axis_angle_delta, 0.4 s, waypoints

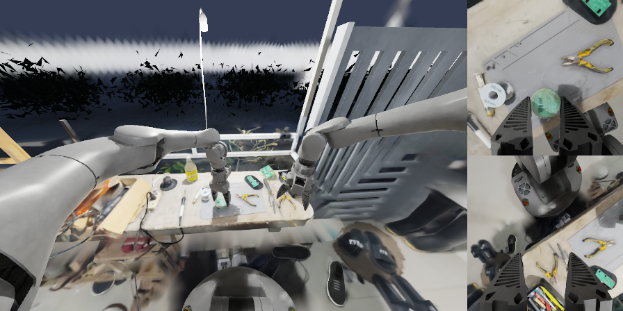R 458 -249 133, 0 0 -100, 50 86 0, 117. L 531 99 39, -1 0 -100, -41 -91 1, 78. Base. Camera 45 27 666, 84 1 -54, 1 -100 0

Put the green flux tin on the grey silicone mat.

right position: 0.0 0.1 0.0; rotation: -0.15 -0.27 0.95 0.2; gripper: 12.0
left position: 0.0 0.6 -1.8; rotation: -0.02 -0.98 0.20 0.1; gripper: 9.9
base: 0.0 0.0 0.1
